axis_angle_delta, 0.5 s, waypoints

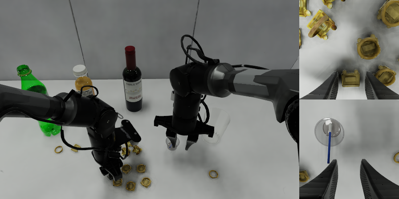R 334 -110 74, -2 -1 -100, -27 -96 1, 27. L 288 83 14, -3 2 -100, -84 -54 1, 33. Camera -8 -31 561, 72 1 -69, 1 -100 0

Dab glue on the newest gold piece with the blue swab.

right position: 0.4 1.2 0.6; rotation: -0.30 0.37 -0.88 0.2; gripper: 2.6
left position: 1.0 4.0 3.0; rotation: -0.03 -0.01 -1.00 12.3; gripper: 3.4
